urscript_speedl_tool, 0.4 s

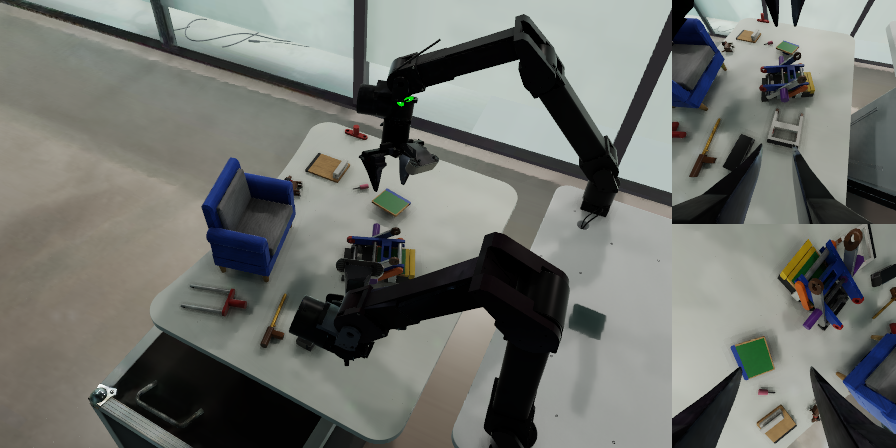R 112 920 937, -9 92 -37, -79 -29 -54, 77. L 38 896 600, 14 64 75, 98 0 -18, 32. Camera 1024, 0 75 66, 100 0 0

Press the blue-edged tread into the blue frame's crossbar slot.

speedl(in_tool([-0.032, -0.047, 0.010, 0.43, -0.35, -0.35]), a=5) # right
rq_move(33) # right
speedl(in_tool([0.000, 0.000, 0.002, 0.00, 0.00, 0.00]), a=5) # left
rq_move(165) # left
